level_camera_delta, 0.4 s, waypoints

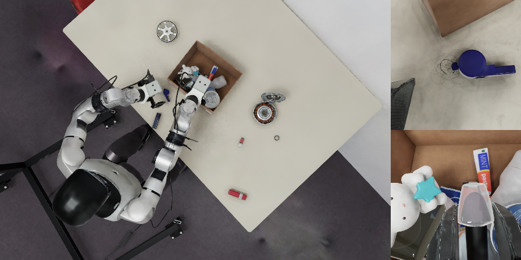R 23 1090 231, 34 60 73, 87 10 -48, 26. L -146 1129 204, 58 78 22, 37 -1 -93, 82. Camera 1186, 0 100 5, 100 0 0

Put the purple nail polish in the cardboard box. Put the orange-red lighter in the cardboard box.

R497502500500499500474 L505497496501502499499
